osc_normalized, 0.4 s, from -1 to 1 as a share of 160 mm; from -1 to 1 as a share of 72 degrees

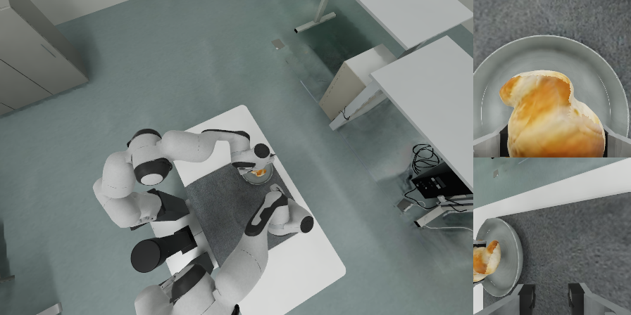R 655 -72 90, 0 49 -87, 0 -87 -49, 28. L 650 132 55, -1 0 -100, -100 9 1, 64. Camera 424 -62 1132, 14 26 -95, 88 -47 0

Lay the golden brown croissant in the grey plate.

[0.000, 0.000, 0.000, 0.000, 0.000, 0.000, 0.27, 0.024, 0.001, -0.145, 0.000, 0.000, 0.000, -0.53]
